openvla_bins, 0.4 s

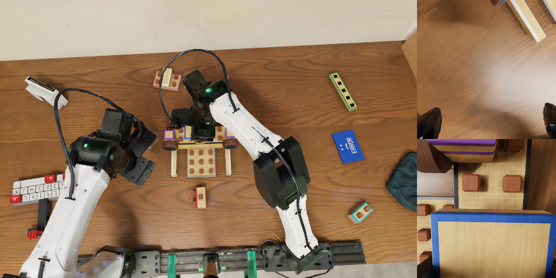R -35 -25 883, -25 35 90, -3 -93 35, 64. L -199 68 757, 4 16 99, 84 54 -12, 81. Camera 911, -1 -35 -94

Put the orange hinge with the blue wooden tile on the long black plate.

124 112 106 141 117 132 235 128 128 128 128 128 128 223
